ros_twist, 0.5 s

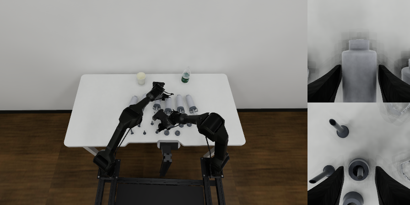R 261 -19 29, 18 24 -95, 73 -68 -3, 42. L 485 2 23, 31 -3 -95, -14 -99 -1, 52. Camera -164 45 1079, 50 -1 -87, -1 -100 0

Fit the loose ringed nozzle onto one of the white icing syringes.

right_twist: {linear: {x: -0.001, y: 0.001, z: 0.001}, angular: {x: 0.00, y: 0.00, z: 0.00}}
right_gripper: {position: 0.000}
left_twist: {linear: {x: -0.013, y: -0.002, z: 0.113}, angular: {x: -0.02, y: -0.08, z: -0.12}}
left_gripper: {position: 0.032}
